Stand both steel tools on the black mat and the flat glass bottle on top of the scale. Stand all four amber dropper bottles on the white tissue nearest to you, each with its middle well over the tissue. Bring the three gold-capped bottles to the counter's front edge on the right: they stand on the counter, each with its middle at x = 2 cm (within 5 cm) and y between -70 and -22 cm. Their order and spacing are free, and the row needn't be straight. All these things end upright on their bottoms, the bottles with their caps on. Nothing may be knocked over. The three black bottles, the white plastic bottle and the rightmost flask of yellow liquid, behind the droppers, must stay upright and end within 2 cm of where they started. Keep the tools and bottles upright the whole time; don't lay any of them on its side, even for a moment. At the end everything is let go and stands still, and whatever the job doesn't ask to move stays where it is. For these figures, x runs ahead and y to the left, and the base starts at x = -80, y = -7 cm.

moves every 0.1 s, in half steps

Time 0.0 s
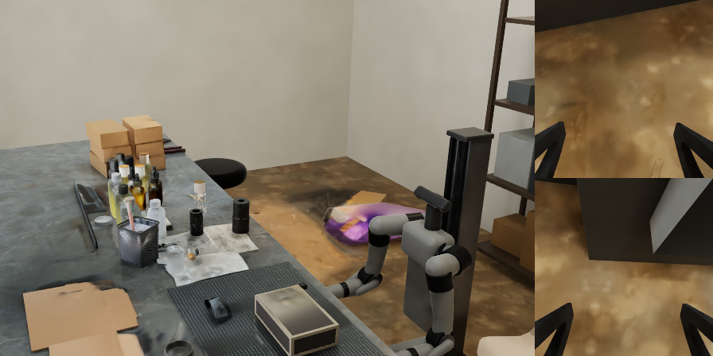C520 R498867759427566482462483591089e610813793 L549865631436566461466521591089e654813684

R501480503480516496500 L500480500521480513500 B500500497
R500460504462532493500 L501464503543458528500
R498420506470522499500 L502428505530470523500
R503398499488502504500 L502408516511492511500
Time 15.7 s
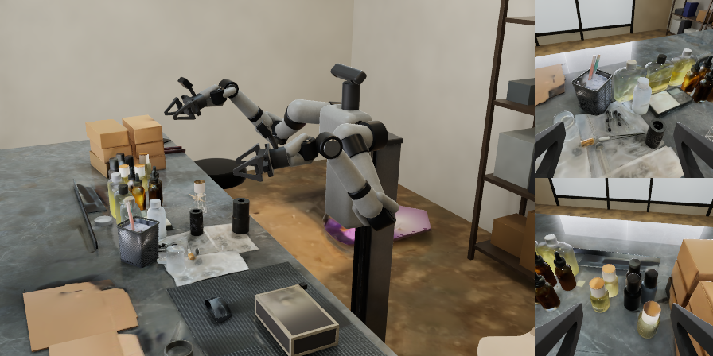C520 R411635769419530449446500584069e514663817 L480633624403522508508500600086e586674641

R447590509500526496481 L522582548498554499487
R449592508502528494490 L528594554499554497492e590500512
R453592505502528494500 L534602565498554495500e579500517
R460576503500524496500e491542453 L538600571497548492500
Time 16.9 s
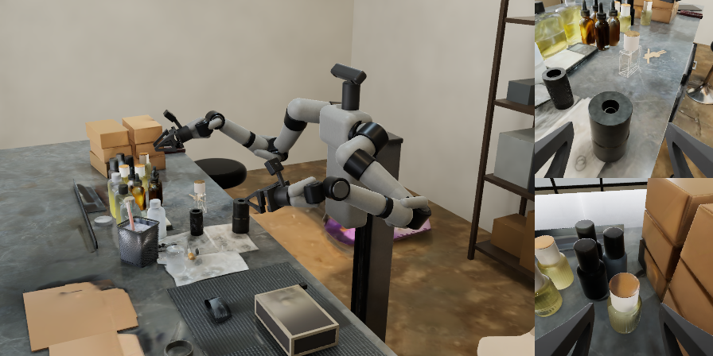C520 R396664771410536474472500596054e512676804 L492663647424526560562500578075e610675646

R499492497 L500498496
R501494498
hold
hold
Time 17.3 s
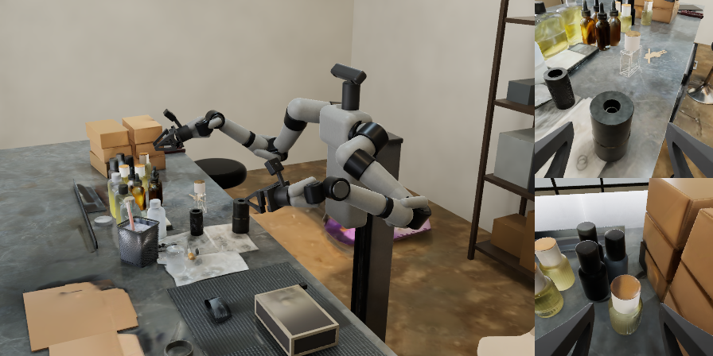C520 R396663771410535474472500596054e512676804 L492663647424526560562500578075e610675646

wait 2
R486508497500504500500 L488512504
R473518491499506502500 L474524507
R458532485500508500500 L458542518
R452542485500510500500e478508448 L451544521
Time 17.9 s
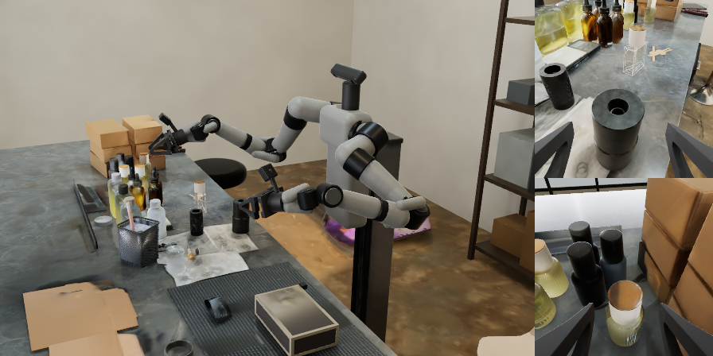C520 R391667770409535478476499597054e509676800 L486669649424526560562499579075e608675644

R455530488500510500500e478510442 L458536524
R465524480496506499500 L468526522
R477516482 L477514514
R484510491 L485512511e493484486
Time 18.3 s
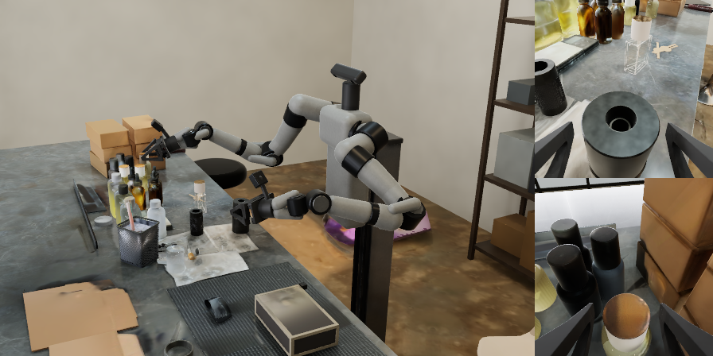C520 R384672767408535482480501598054e506677792 L481675653424526560562500579075e605674642

R491506496501502503467e497506481 L492504503499500502460e497486490
R497504497500502500467e500506483 L496500505500500500460
R500504494498500499480 L499498504501502498473
R500502500500500500488 L499500502501500498486
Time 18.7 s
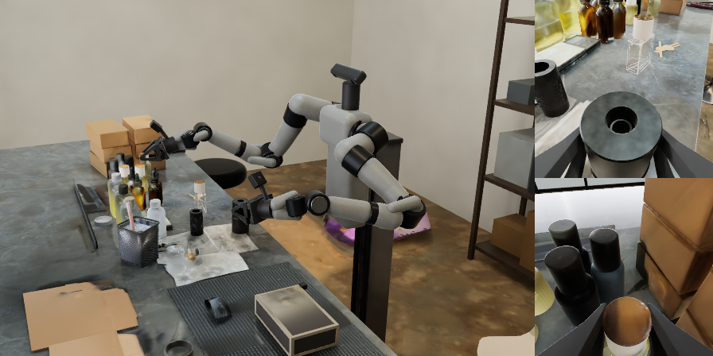C520 R383672767408535482481500598033e506677790 L480675653424526559562501579050e605672641

R500502500500500500489 L499498502500500500486
R502504501501500498489 L499498502502500501486
R500494500 L499490502
R500484500 L501482503
R501472498 L501470503
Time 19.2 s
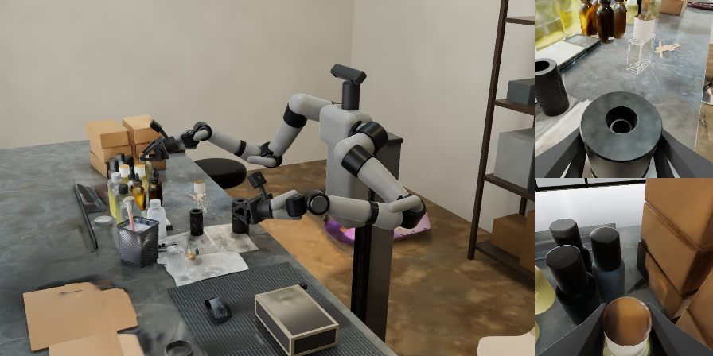C520 R384672766409536482481500598033e505677790 L480675653424527559561499579050e604672641

R500460500e490496481 L500460504
R497460501e493498480 L498462506
R497470497 L495462507498502506490
R499486493 L495464507497504507490
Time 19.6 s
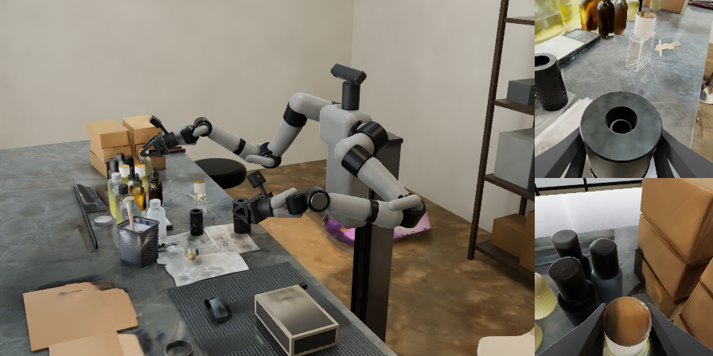C520 R384668767408536483482500598033e505677788 L480675652425529559561496579050e604671640

R500490496 L495464507496504509490
R499492497 L495464507496504509490
R499492497 L495464507498502510490
R499490497 L496466505498502510490
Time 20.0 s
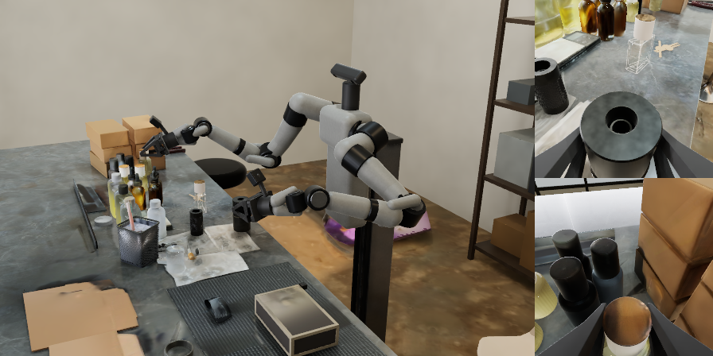C520 R384668767408536483481500598033e505677788 L480673653425528559561498579050e604671640

R499490497 L498476506500502506490
R499492497 L499488502
R498494499 L500494500
R500498500 L500496500
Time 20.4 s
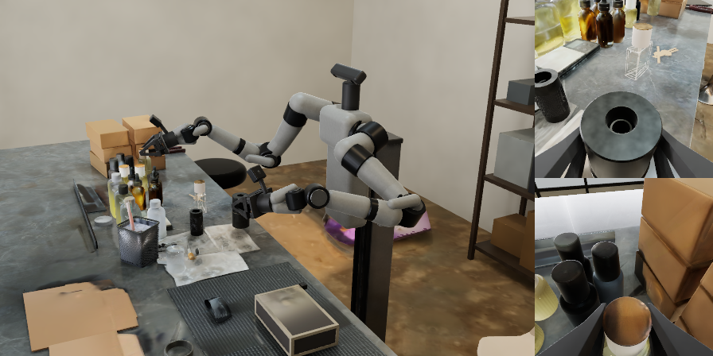C520 R384667767408536483481500598033e504677788 L480671653424527560562500579050e604671640

hold
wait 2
R509492506 L499488482500496500490
R519488512 L496478462500490500490
R534488522 L491476425499474502490
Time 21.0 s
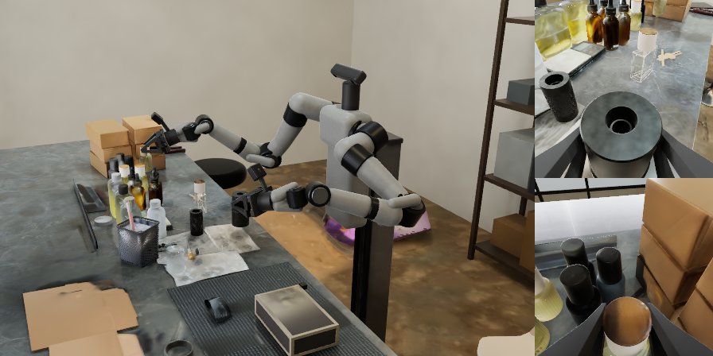C520 R386664767408534482481500598033e505678789 L479668649422527556558500581050e603671640

R543492532 L488484400500462500490
R558502545e536532512 L487496372501450498490
R565504552e543536515 L488502357501446498490
R569510558 L489498349498450499490
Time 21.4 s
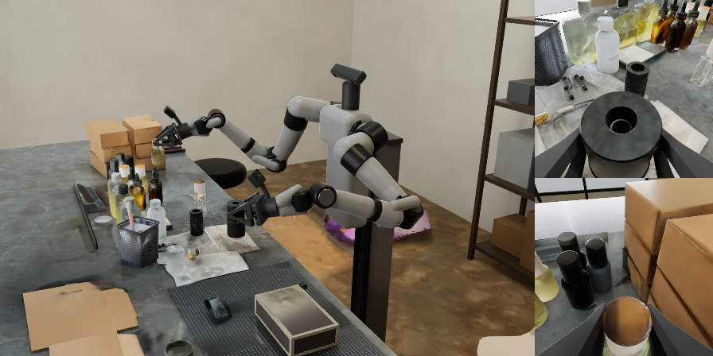C520 R397661776407533483482500598033e512683792 L477667625408526529530499595050e602672641

R573518555 L490496347497454501490
R572518561 L490496347496460500490
R570518562 L492498353496466499490
R560522554 L492490354496468500490
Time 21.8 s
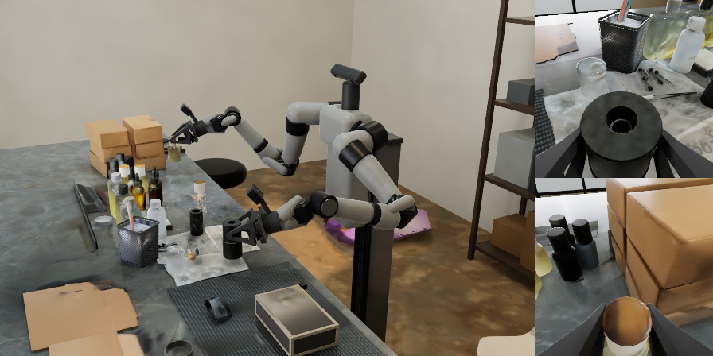C520 R410661788407533483482500598033e522688797 L476670596404528505504497600050e596670638

R553526549500500496490 L491476352493468501490
R541536538 L491474367493472501490
R530540527500502496490 L492478380493476501490
R517540511 L494496418492484503490
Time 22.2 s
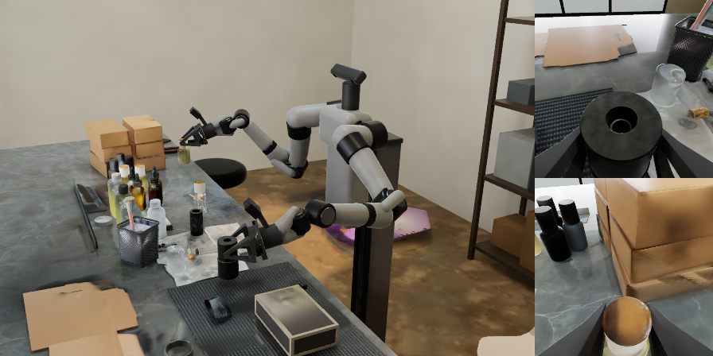C520 R417667795408535484483500599033e530691799 L475670571405527487486497599050e588665635

R510534506 L496514445493490501490
R506526502e523502513 L496524477494496500490
R504524501e520500515 L497524490
R503522503 L499508497494502500490
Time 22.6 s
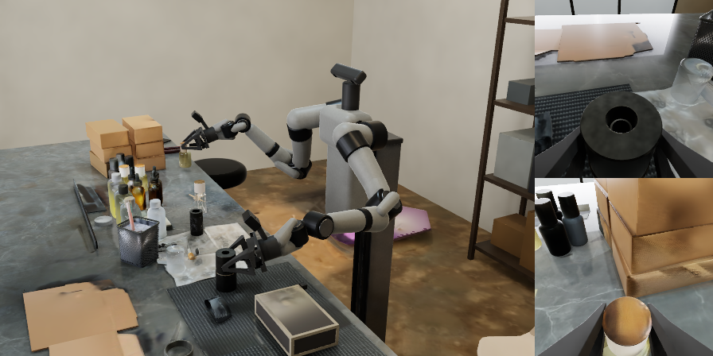C520 R418670795407534483483501598033e534692801 L474675567405526484483498599050e585666635

R500520504 L501512496
R502514501 L501512496e496506505
R502510501 L503510497e497506503
R501508503 L506508496
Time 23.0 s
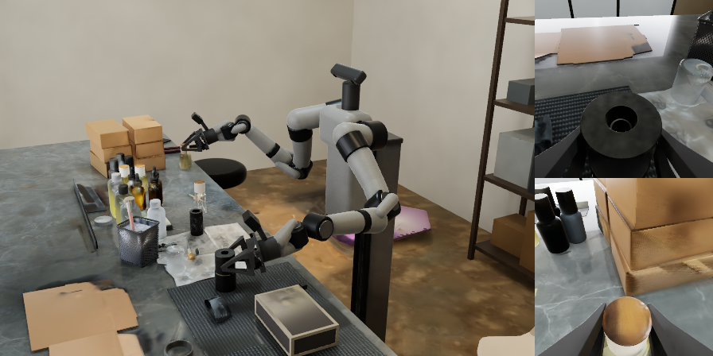C520 R418672795407534483483501598033e534693801 L474675567404525484484499599050e584667636

R501508503 L506512496
R501508503 L506510496
R502506501 L506510496
L505510498
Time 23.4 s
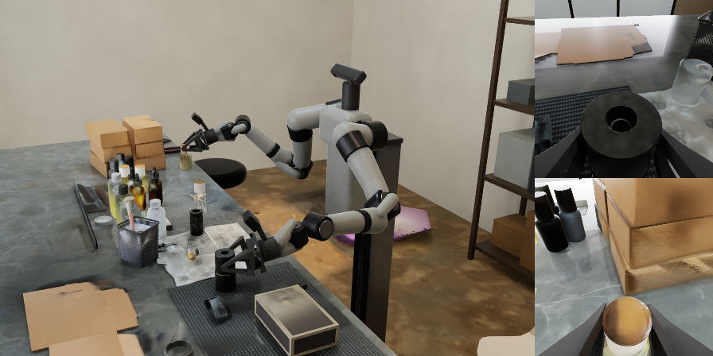C520 R418672796408535484483501599033e534693801 L474675567404525484484499599050e584667636

L505510498
L503510497
L503508497
L503508499
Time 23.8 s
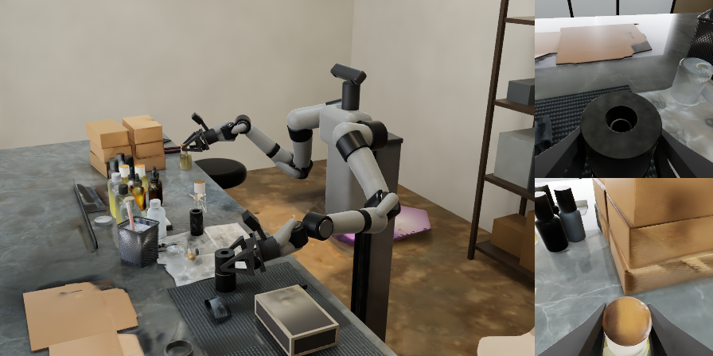C520 R418672796408535484483501599033e535693801 L473675567405525485484500599050e584667635

L503508499
L503508499
R500504500 L503508499
R500506500 L502506501
R500508500500500500522 L502506501500498500526
R501506503500500500522 L503506499500498500526
R501504503500500500517 L500506500502498501521
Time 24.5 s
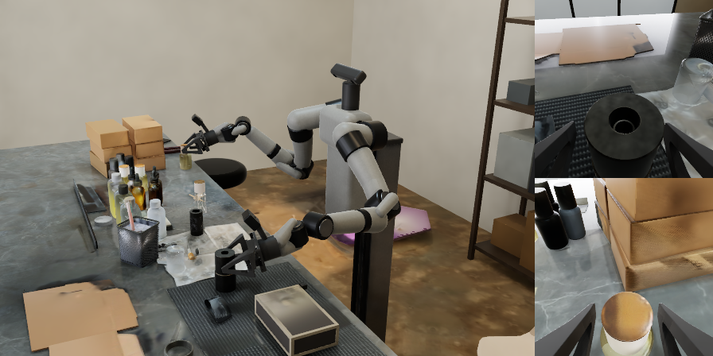C520 R418674796408535483483501598052e535693801 L474675567405526484483501599073e584667635

R499496502 L499508504
R499494502 L499506504
R499496502 L499504502
R499496502
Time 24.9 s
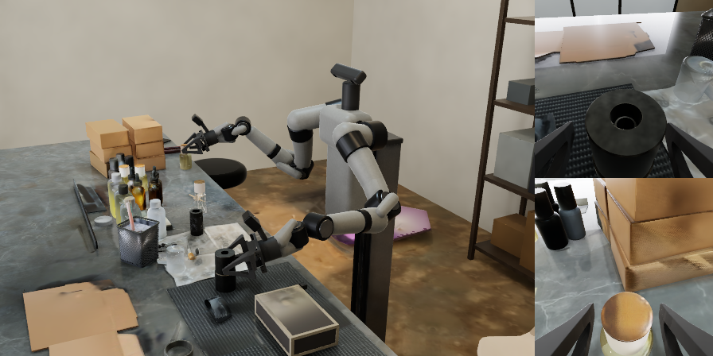C520 R418674796408534483483501598054e535693801 L474675566405526483483501599075e585666635

R496480500 L496480500
R491464501 L492460499
R483444493500498500500 L485424505499506502500
R479428487 L483394510499512504500
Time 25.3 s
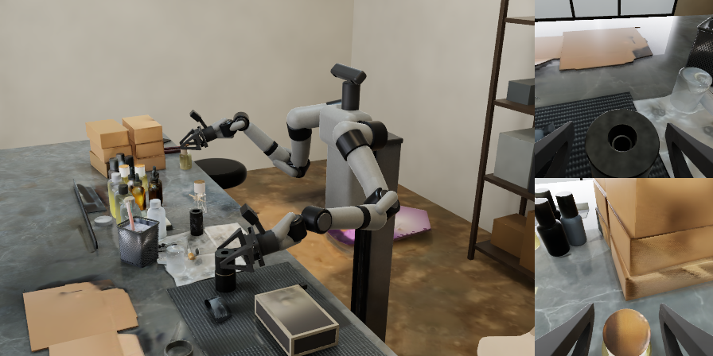C520 R416668795408535483482501598054e531691802 L472669567405526485484500599075e584664634

R475438471500492500500 L486396531498522506491
R474450457500488500500e455464514 L489414549499530508491
R473478433501482498500e465470512 L482458588501538507492
R471490422503482499500 L474484613501544507500
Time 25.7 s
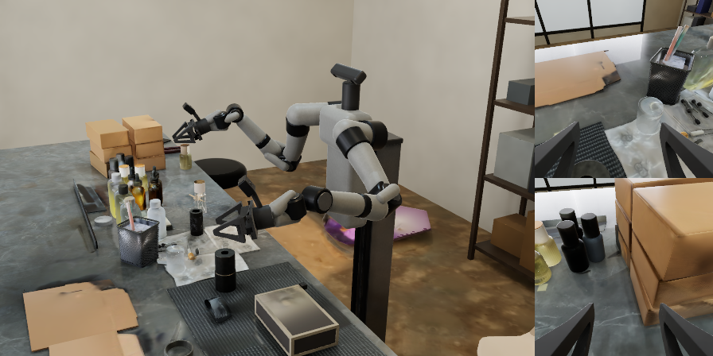C520 R411661785410536475473501596054e522685803 L469654579402521505505501600065e584659632

R470498404501480496500 L464504634502546505500
R468496401503480497500 L461514635502544501500
R469492399504478495500 L464524645501548496500
R469494399505478493500 L470524641500548496500
